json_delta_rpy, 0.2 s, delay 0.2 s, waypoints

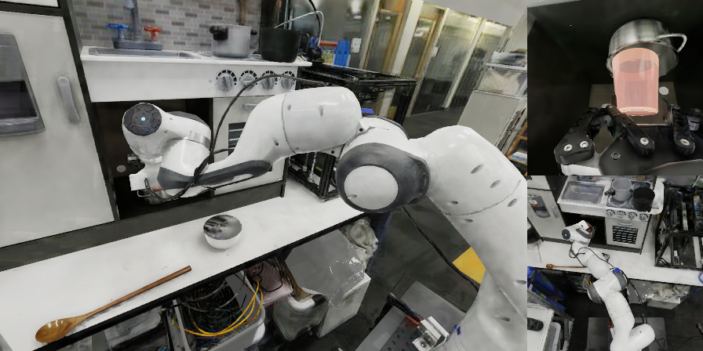R 847 321 203, 71 -24 -66, 30 95 -2, 61. Camera 91 537 585, 66 -58 -48, -63 -77 8

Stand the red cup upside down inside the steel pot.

{"arm": {"position": {"x": 12.9, "y": 6.9, "z": -48.5}, "rotation": {"roll": 0.8, "pitch": -1.2, "yaw": 0.6}, "grip": 0.24}}
